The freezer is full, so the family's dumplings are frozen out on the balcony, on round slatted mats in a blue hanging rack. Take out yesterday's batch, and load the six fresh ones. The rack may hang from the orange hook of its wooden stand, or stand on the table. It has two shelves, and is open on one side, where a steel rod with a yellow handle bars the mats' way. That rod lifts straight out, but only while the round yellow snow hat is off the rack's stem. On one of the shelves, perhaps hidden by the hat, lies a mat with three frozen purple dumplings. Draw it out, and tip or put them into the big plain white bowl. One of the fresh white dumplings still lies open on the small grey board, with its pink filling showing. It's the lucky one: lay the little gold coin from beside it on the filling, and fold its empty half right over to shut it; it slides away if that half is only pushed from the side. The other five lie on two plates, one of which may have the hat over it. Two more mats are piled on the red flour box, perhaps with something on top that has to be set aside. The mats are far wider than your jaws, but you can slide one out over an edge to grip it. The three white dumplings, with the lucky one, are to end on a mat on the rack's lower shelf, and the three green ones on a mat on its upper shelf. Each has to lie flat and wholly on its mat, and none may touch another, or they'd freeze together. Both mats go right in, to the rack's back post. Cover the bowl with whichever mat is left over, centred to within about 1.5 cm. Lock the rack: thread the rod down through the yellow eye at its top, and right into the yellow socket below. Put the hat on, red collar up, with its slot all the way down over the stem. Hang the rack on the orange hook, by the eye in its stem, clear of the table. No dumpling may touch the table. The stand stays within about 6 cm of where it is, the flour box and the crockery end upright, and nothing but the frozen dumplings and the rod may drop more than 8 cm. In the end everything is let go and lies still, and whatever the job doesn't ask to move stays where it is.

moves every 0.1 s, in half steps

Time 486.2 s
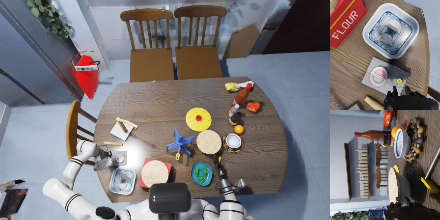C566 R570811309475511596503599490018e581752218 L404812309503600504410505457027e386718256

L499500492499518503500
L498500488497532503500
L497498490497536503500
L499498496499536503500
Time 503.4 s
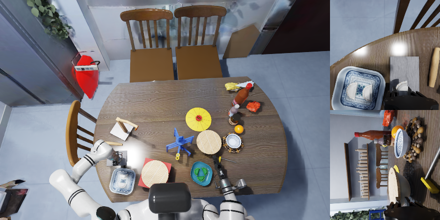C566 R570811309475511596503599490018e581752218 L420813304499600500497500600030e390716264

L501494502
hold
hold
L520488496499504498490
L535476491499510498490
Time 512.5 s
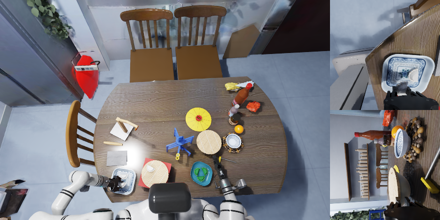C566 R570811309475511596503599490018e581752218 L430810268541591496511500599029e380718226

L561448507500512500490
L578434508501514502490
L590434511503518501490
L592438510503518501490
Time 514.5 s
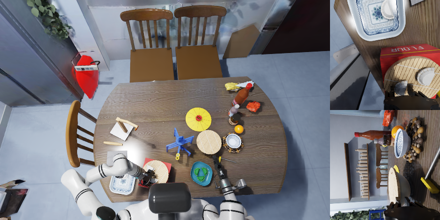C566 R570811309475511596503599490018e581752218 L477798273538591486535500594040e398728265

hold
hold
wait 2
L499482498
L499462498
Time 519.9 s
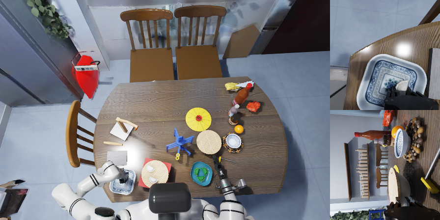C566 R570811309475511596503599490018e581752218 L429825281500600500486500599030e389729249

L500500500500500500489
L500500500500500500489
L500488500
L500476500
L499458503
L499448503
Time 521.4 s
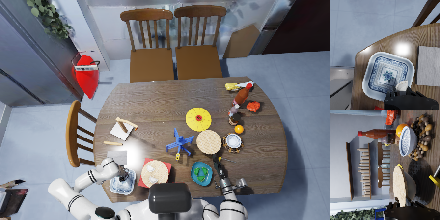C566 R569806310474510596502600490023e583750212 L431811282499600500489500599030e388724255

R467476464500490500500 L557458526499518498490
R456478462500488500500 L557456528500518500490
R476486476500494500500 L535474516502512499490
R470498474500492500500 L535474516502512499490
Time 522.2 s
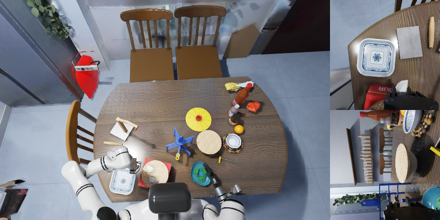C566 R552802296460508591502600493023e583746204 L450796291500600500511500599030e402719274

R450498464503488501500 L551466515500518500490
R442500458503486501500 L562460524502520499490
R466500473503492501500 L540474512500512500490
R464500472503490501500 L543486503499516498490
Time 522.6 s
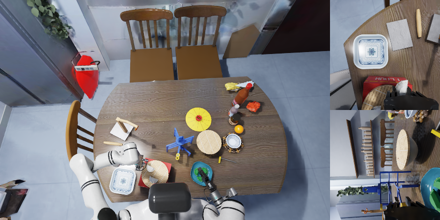C566 R544802290454506588502600494023e581746203 L459791294500600500520500598030e409716281

R448500464503486501500 L556490497500524500490
R438500457503484501500e478504490 L568488495500526500490
R442500456501486502500e477504488 L565498485498526501490
R442500456501486502500 L562508476500526500490
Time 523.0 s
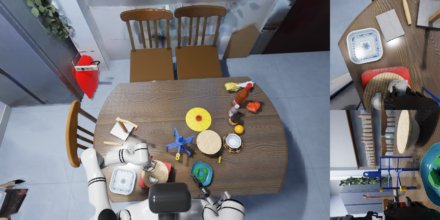C566 R531802280444504582502600496023e578747202 L472789292500600500539500592030e421715286

R442500456503486501500 L561512474500528500490
R442500456503486501500 L559514475499526498490
R440498456503486503500 L557516475499524498490
R442498458503486503500 L553516475500524500490
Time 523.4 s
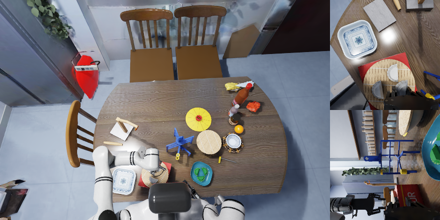C566 R519802271435502576501600498023e575748202 L483792287500600499555500584030e431717288

R440498456503484501500 L540524481500516500490
R445498461503486501500 L523532488500510500490
R461500471501490502500 L511526494
R472500480501494502500 L505518496
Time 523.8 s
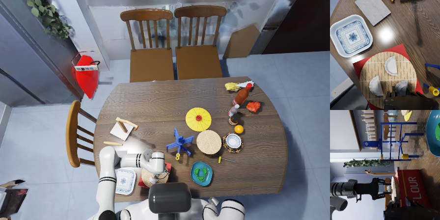C566 R510802264429501570501600500023e573749202 L488797285500600500560500580030e436719288

R475500483501494502500 L502516499
R482498489 L502510499500500500514
R493498498 L502504499500500500513
L502502499500500500509
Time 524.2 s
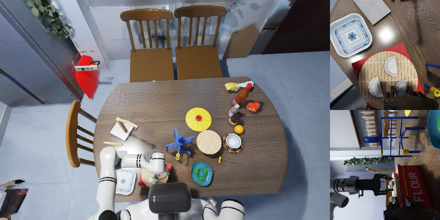C566 R507802262427500569500600500023e572750203 L488799285500600500560500580041e436720288

L500500500
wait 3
L500488500
L500478500
L500476500
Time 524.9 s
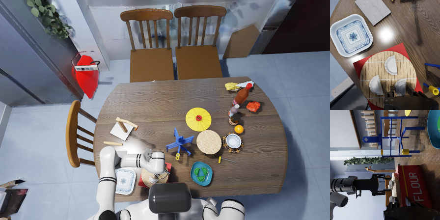C566 R507802262427500569500600500023e572750203 L488796285500600499560500580041e436719288

L500480500
L500488500
L499490503
L499488503
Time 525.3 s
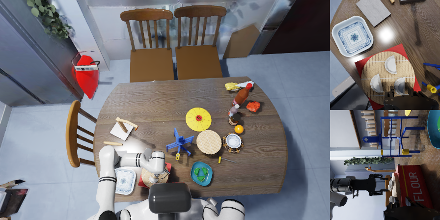C566 R507802262427500569500600500023e572750203 L488794285500600499560500580041e436717289

L501486502
L500486500
L500488500
L500494500
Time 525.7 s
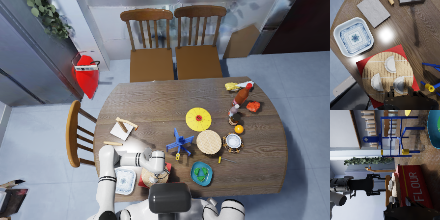C566 R507802262427500569500600500023e572750203 L488791285500600500560500580041e436716289

hold
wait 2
L482500502499494496500
R501500497 L463500503496488493500
R501500497 L441502506494478489500
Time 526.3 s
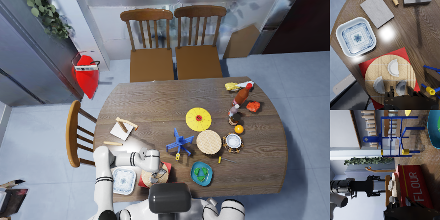C566 R507802262427500569500600500023e572750203 L483791285504600498555499583041e429717287

R500502500 L431502508493474485500
L441504506494478489500
L441504506494478489500
L442504504494478487500
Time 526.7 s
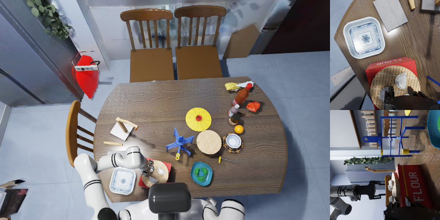C566 R507802262427500569500600500023e572750203 L471791286514599495542498591041e411719280

L439506505494478489500
L465504501496488493500
L471504501496488495500
L476504504498488494500
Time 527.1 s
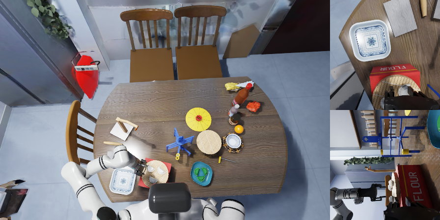C566 R507802262427500569500600500023e572750203 L464792287519598494534499594041e401720273

L469504502499488496500
L477502501498492494500
L482502502497494497500
L484504501497494497500
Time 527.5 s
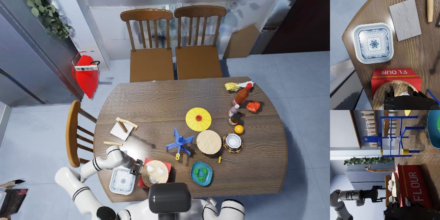C566 R507802262427500569500600500023e572750203 L459793287523597494528499596041e395720268

Re511498503 L486502502499494496500
Re511498503 L484502501499492498500
L486502502499494498500
L490502501
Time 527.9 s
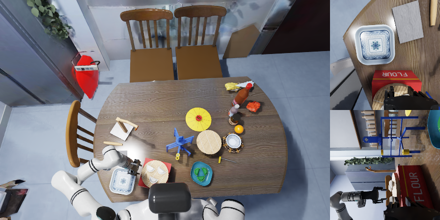C566 R507802262427500569500600500023e573750204 L456793287525597494524500597041e393720265

L494502502
hold
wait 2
L500520500499498498500
L500540500
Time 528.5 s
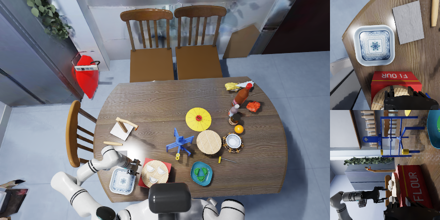C566 R507802262427500569500600500023e573750204 L456796288525597495524499597041e392721263

L505542496
L511534496
L525518494
L539506490
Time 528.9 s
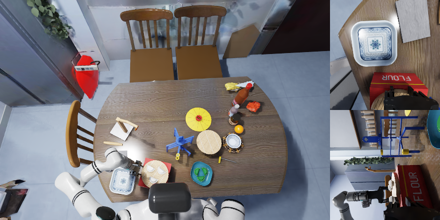C566 R507802262427500569500600500023e573750204 L459801287525597494522500598041e394725263

L549498488
L555500487
L544498486
L532496488
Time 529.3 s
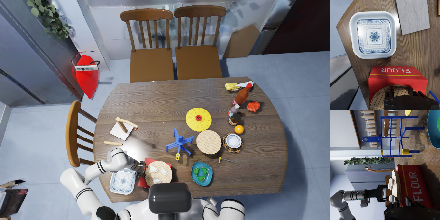C566 R507802262427500569500600500023e573750204 L465800286525597495522500598041e398726266

L500500500500500500500
L500500500500500500500
L492504502499494503500
L507500496
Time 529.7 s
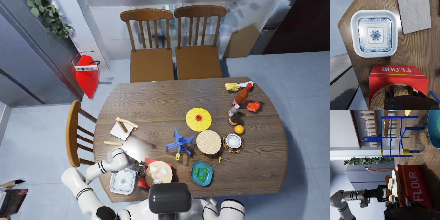C566 R507802262427500569500600500023e573750204 L465801286525597495521500598041e398727267

hold
hold
L496494501501502504500
L490486503503504510500
L487490506507508521500
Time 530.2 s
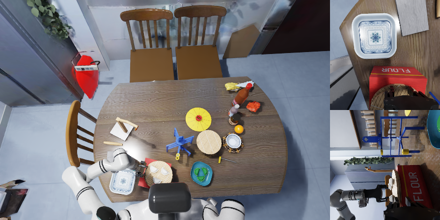C566 R507802262427500569500600500023e573750204 L464799286522597495522500598041e399725269

L488496508507510529500
L494498508509510527500
L496500508507510523500
L501510504504508513500
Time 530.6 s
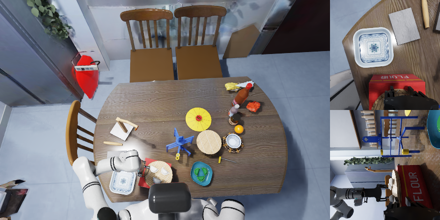C566 R507802262427500569500600500024e573750204 L462799287503600499527500596041e409723278

L505520503502504506500
L513514496
L525506492
L529502493
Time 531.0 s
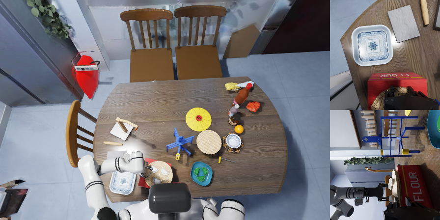C566 R507802262427500569500600500024e573750204 L465801287500600500528500596041e414724280

L531500492
L525498494
L517496494
L502472499
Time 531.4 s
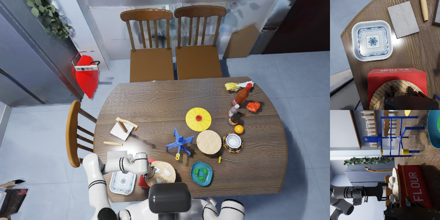C566 R507802262427500569500600500024e573750204 L469800285500600500528500596041e417724281

L494448502
L489450506
L492462502
L496480501
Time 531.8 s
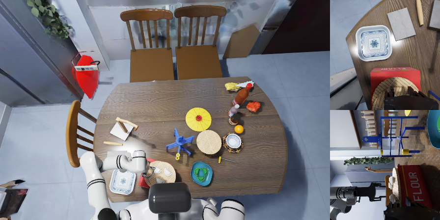C566 R507802262427500569500600500024e573750204 L468791286500600500528500596041e417720283

L498494501
hold
hold
R495500512501494497500
R491500524501486497500
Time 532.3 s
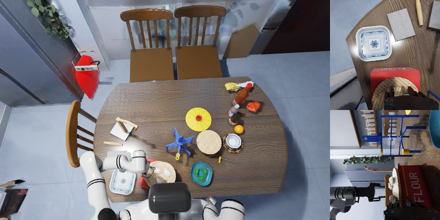C566 R506802264425500567500600500024e574750204 L468791286500600500529500596041e417720284

R482500529500488500500
R478500528500492500500
R478500522
R482500514
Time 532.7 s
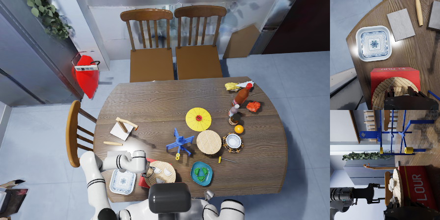C566 R503802269422501563501600500024e576751208 L468791286500600500529500596041e417720284

R483500512
R488498508500498500477
R494498502500498500477
R499500498500500500488
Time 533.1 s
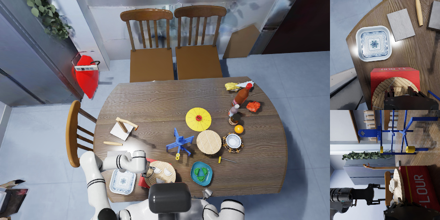C566 R501802271422500563500600500007e576751208 L468791286500600500529500596041e417720284

R499502498500500500494
R499502498500500500494
R499500498500500500494
R499492498
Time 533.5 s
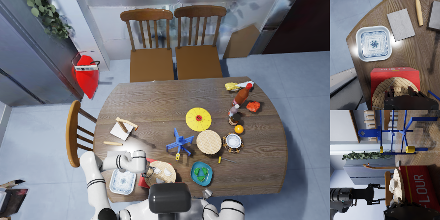C566 R501802271422500563500600500007e576751208 L468791286500600500529500596041e417720284

R499484498
R499480498
R499480498
R499488498
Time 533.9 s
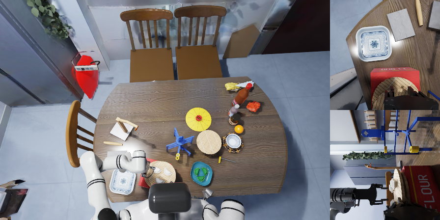C566 R501798271422501563501600500007e578749205 L468791286500600500529500596041e417720284

R499496498
hold
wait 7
R523494501500506500494
R545490502499514498494
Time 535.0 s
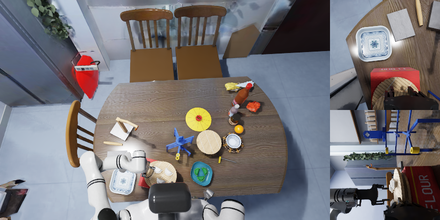C566 R503797271424500565500600500007e578747204 L468791286500600500529500596041e417720284

R567488506497520497494
R573488504497522499494
R562490503497520499494
R560490504497518499494
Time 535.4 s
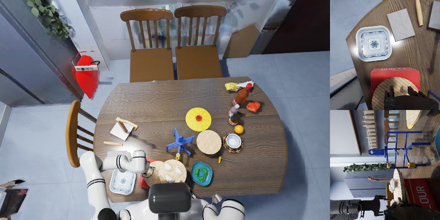C566 R516794271434502575501600498007e579743197 L468791286500600500529500596041e417720284

R569486505499520498494
R563490505499520496494
R560496504497522497494e484482471
R571500504497526499494
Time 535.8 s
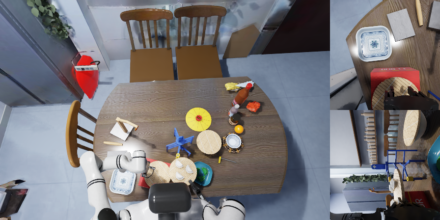C566 R530793273446504584502600497007e578739192 L468791286500600500529500596041e417720284

R553500502497520499494
R530526503497520499494
R520550504499522498494
R511550507500520500494
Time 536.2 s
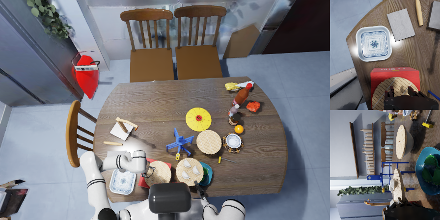C566 R536800272459506591503600494007e572742192 L468791286500600500529500596041e417720284

R499526521501514502494
R492516528500508500494
R494512527
R497510522500504500494
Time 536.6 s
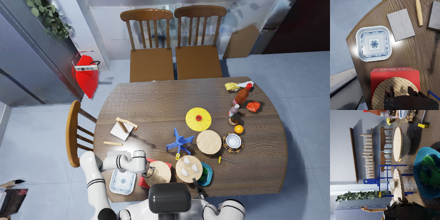C566 R535803276464506593502600494007e567746195 L468791286500600500529500596041e417720284

R499508517
R498508513
R499508515499504498494
R497508516
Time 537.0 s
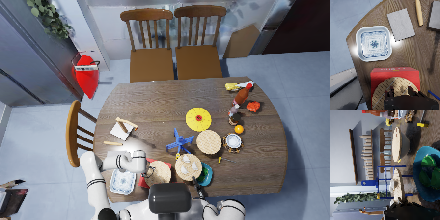C566 R534805279466506594502600494007e566747197 L468791286500600500529500596041e417720284

R498508513
R501506508
R502500506
R503500503
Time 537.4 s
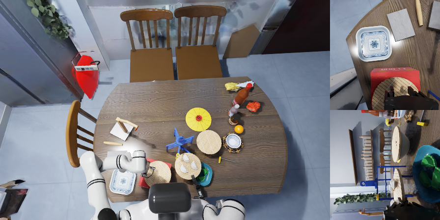C566 R534805281466506594502600494007e565748198 L468791286500600500529500596041e417720284

hold
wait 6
R494500519
R485500537502502499494
R478500555
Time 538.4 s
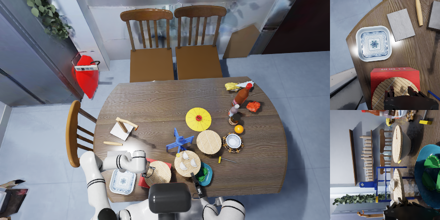C566 R533806284467506594503600494007e565749199 L468791286500600500529500596041e417720284

R473502566
R484500543
R484500543
R479502557
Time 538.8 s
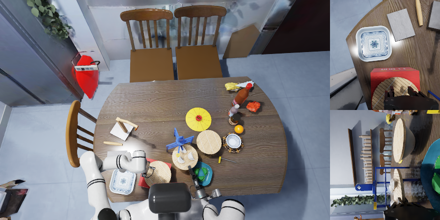C566 R529807296467506594503600494007e563752203 L468791286500600500529500596041e417720284

R480496542
R483496539e509510520
R484500549e509512527
R485496538
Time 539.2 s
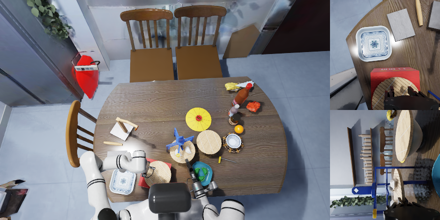C566 R525806305467506594502600495007e564754207 L468791286500600500529500596041e417720284

R487498525
R490500526
R488498529
R489498525
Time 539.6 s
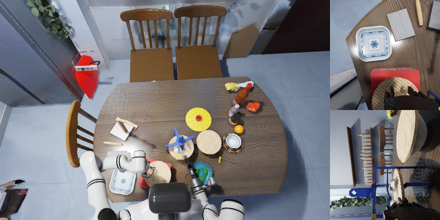C566 R524806310467506594503600495007e563755210 L468791286500600500529500596041e417720284

R488498523e510506518
R490500522e512506519
R494500514
R494502508
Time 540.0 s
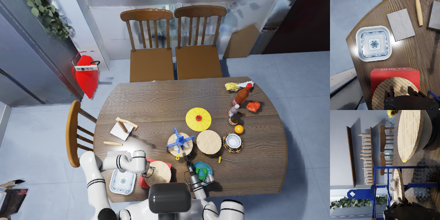C566 R522806314467506594502600495007e564756213 L468791286500600500529500596041e417720284

R494502508
R496506508500500500518
R497512503500500500518
R496512501500500500514e506506519
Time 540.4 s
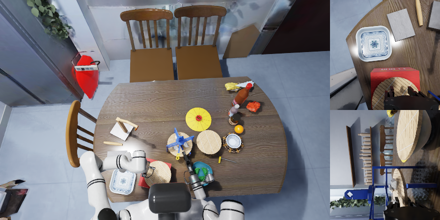C566 R522808315467506594503600495023e564757216 L468791286500600500529500596041e417720284

R496510501e508504518
R500508500
R500506500
hold
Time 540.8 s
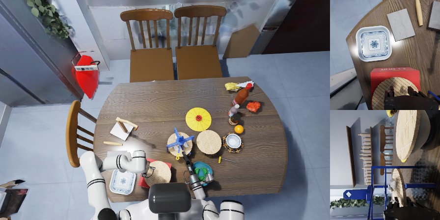C566 R522809315468505594503600495024e564758218 L468791286500600500529500596041e417720284

hold
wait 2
R506502479 L482514504500496500500
R514502458 L464528505500494500500
R524504444496498501519 L458544505500492500500
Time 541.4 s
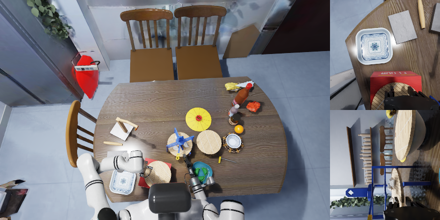C566 R524809310467506594502600495027e566756215 L464795287500600501527499596041e413721281

R528504443492496501519 L459554505500492500500
R536502461479492500512 L481546500500494500500
R539500479469488502500 L499532498
R547500483466484498500 L523516495
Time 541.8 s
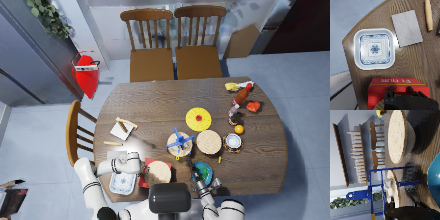C566 R530808304461519590500598479042e579748207 L461803287500600501523499597041e410725277

R547504483464484499500 L533506491
R546502485464484499500 L539500490
R544500486466482498500 L539500490
R544498486466484498500 L527496493
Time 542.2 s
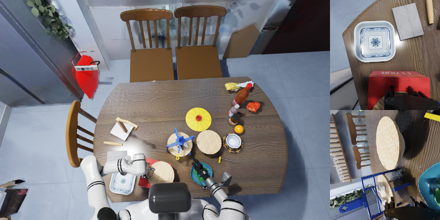C566 R538807301451540577501589455042e599735210 L467803285500600501523499597041e415726279

R542498486464484499500 L515490495
R537500484466486498500 L492466501
R535502484469488495500 L476446504
R523502488479492494500 L473456509
